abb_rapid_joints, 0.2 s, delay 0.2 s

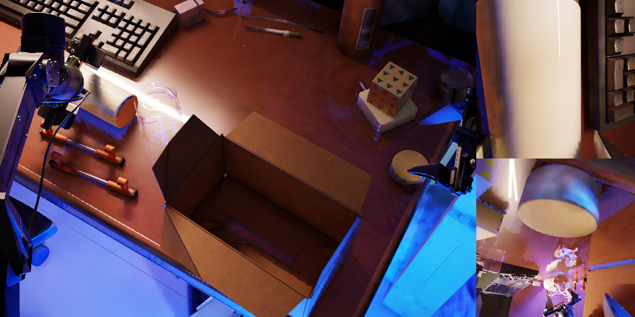R joints -8 124 105 -53 -43 99, 493 -253 92, 29 65 -70, -95 25 -17, 83. L joints 2 147 139 -46 4 -62, 633 306 53, 55 -5 -83, 73 -44 51, 74. Camera -5 6 874, 52 3 -86, 2 -100 -2
T_ROB_R: MoveAbsJ [-8.0,124.0,105.1,-52.8,-42.7,98.8], vmax, fine, tool0;
T_ROB_R: g_MoveTo 83.4;
T_ROB_L: MoveAbsJ [1.6,147.2,138.6,-45.8,4.0,-62.3], vmax, fine, tool0;
T_ROB_L: g_MoveTo 73.8;

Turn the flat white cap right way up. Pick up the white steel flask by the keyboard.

T_ROB_R: MoveAbsJ [-5.3,128.9,116.7,-66.7,-33.0,79.8], vmax, fine, tool0;
T_ROB_R: g_MoveTo 84.4;
T_ROB_L: MoveAbsJ [2.0,152.2,146.0,-50.5,6.8,-61.8], vmax, fine, tool0;
T_ROB_L: g_MoveTo 72.8;
